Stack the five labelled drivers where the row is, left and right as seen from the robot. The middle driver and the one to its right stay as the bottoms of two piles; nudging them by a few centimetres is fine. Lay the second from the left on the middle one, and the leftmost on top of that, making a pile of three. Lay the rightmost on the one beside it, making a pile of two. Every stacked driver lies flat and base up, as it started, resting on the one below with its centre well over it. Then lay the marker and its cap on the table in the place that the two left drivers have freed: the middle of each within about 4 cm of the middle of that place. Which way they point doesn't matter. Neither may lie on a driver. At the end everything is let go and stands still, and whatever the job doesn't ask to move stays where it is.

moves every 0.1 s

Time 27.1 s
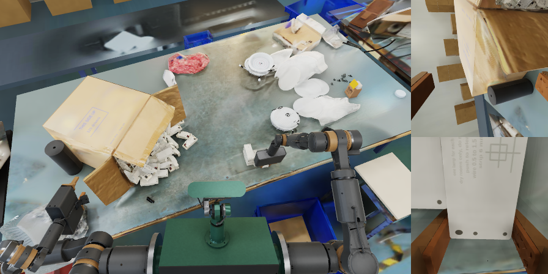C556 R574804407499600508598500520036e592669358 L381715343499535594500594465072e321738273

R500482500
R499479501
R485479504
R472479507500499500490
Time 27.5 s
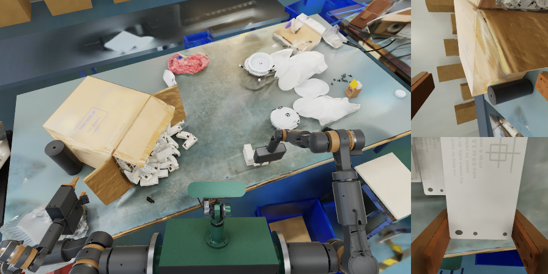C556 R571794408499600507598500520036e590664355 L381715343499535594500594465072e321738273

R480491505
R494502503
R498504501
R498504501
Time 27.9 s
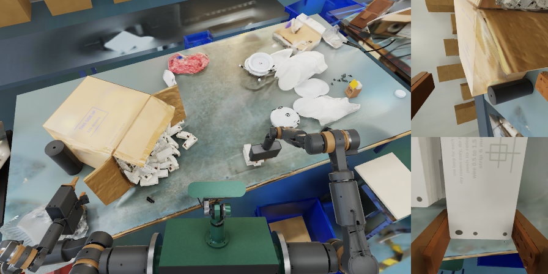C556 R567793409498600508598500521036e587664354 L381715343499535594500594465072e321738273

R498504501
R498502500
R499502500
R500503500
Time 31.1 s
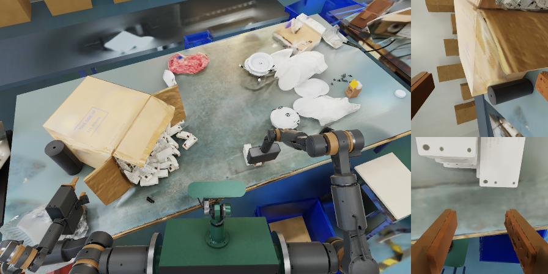C556 R563787402498600509598500521034e584657348 L381715343499535594500594465072e321738273

hold
R497501498499497500500e500501501
R489504492498488498500e496503502
R480509485497476496500e490506502
R470512477496466495500e486508503
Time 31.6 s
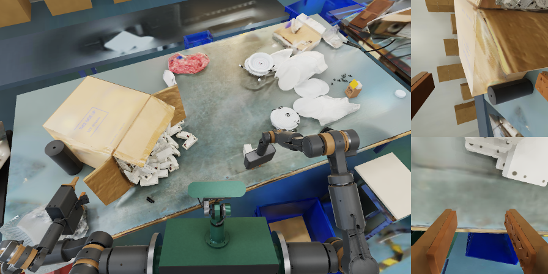C556 R557790397501600505589496546034e581659349 L381715343499535594500594465072e321738273

R464514472496458495500e483510503
R460515469495452495500e481512503
R458514468495449494500e479514503
R456513468496447495500e478515503
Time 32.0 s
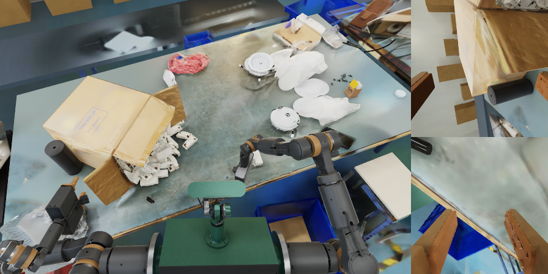C556 R541796384508600502531495595034e573664350 L381715343499535594500594465072e321738273

R457511470496448496500e479515502
R458508473497449496500e480514501
R459506476498453497500e481513500
R463504479499459498500e484512500
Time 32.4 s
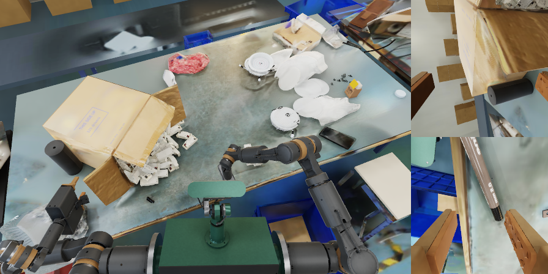C556 R524799373511599506458499591034e565670350 L381715343499535594500594465072e321738273

R469503484500466499500e487510500
R476501489500476499500e490507499
R487500493500487499500e494504499
R495500497500495500500e498502500
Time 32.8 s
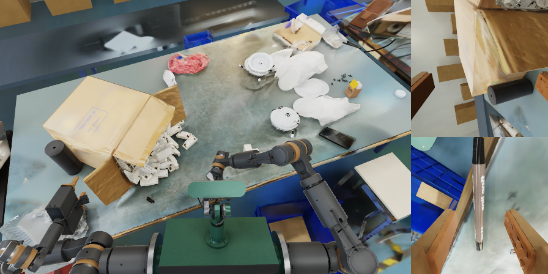C556 R515799369510599510432500573034e561673350 L381715343499535594500594465072e321738273

hold
hold
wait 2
R500503500
R501505500
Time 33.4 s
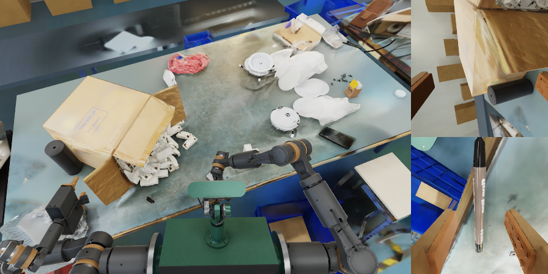C556 R515800368510599510431500573034e561673350 L381715343499535594500594465072e321738273

R501505499
R501504499
R501504499
R501503500
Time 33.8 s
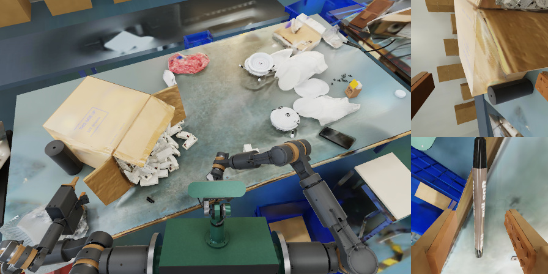C556 R515801368510599510431500573034e561674350 L381715343499535594500594465072e321738273

R500502500500501500492
R500503500500501500492
R500503500
R500503499
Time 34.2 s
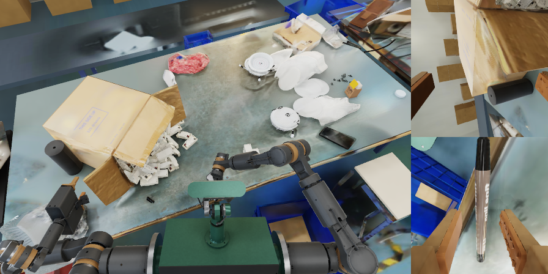C556 R516802368510599510432500573027e561675351 L381715343499535594500594465072e321738273

R500503500
R500504500500500500495
R500504500500500500495
R500503500
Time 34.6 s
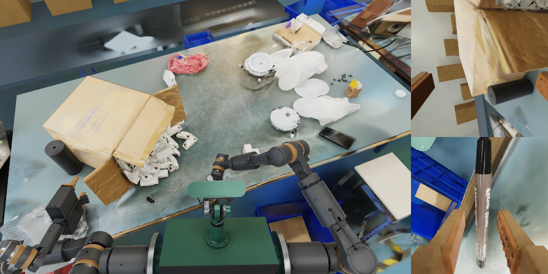C556 R516804368510599510432500573022e560676351 L381715343499535594500594465072e321738273

R500503500
R500503500
R500502500500500500484
R500501500500500500485
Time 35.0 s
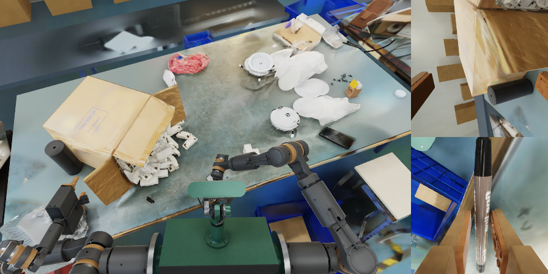C556 R516805368510599510432500573012e560677351 L381715343499535594500594465072e321738273

R500500500500500500493
hold
hold
hold
R500500500500500500504
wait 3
R500492500
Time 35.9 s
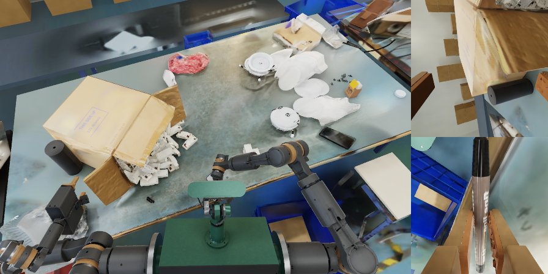C556 R516805368510599510431500573010e560676351 L381715343499535594500594465072e321738273

R500484500
R504477510
R507473519
R513472531500492500500
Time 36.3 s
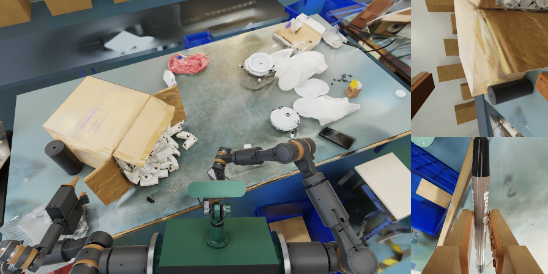C556 R518795373510599510429500571010e565672352 L381715343499535594500594465072e321738273

R516472541500484500500
R510484525500491501500
R503496507
hold
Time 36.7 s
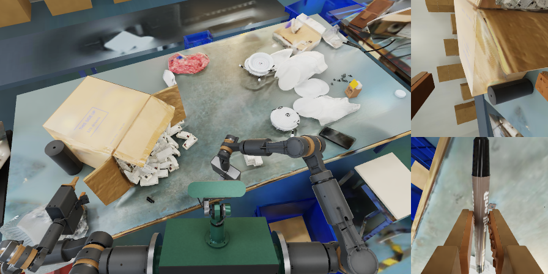C556 R521789383509599511422500563010e573670355 L381715343499535594500594465072e321738273

hold
hold
R501503509e501505503
R506510532500499501500e506517513
R515519554500497501500e513530521
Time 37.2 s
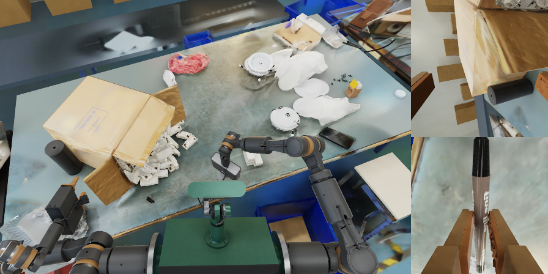C556 R522792392507599511420499561010e574675358 L381715343499535594500594465072e321738273

R526526564500497500500e516539524
R530527555e515537521
R523519537500500499500e510525513
R510508514e504510505
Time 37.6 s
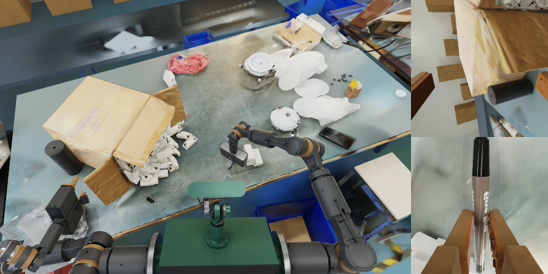C556 R533801412508599512419500559010e579687365 L381715343499535594500594465072e321738273

R501502502
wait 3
R500502500
R500503500
R500503500
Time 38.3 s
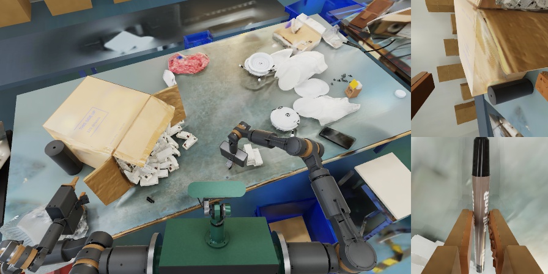C556 R533802412508599511419500559010e579688365 L381715343499535594500594465072e321738273

R500503500
R500504499
R500504500
R500503500
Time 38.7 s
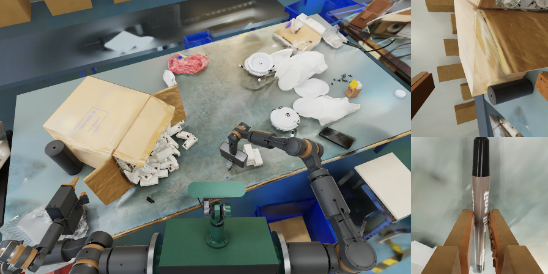C556 R533803412508599511419500559010e579689366 L381715343499535594500594465072e321738273

R500503500
R500504500
R500504500
R500503500
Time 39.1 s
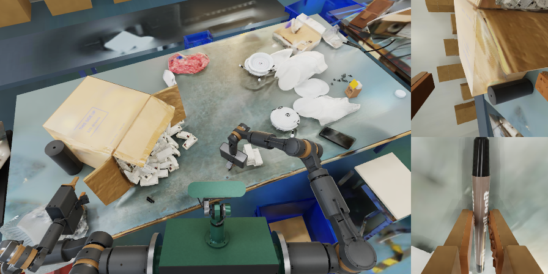C556 R533805412508599511419500559010e579690366 L381715343499535594500594465072e321738273

R500503500
hold
hold
hold
hold
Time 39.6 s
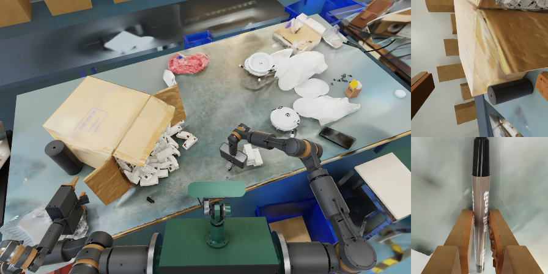C556 R533805412508599511419500559010e579691366 L381715343499535594500594465072e321738273

R500500500500500500514
R500500500500500500512
R500500500500500500505
hold
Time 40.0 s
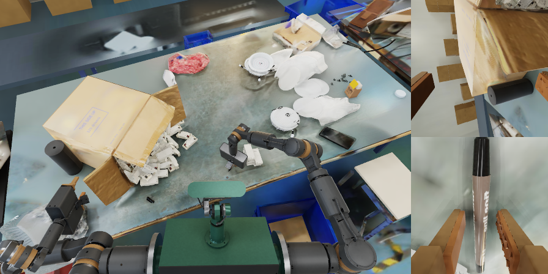C556 R533805412508599511419500559022e579690366 L381715343499535594500594465072e321738273

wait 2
R497489499
R494478499
R482476493500506505509
R471478487499513511509
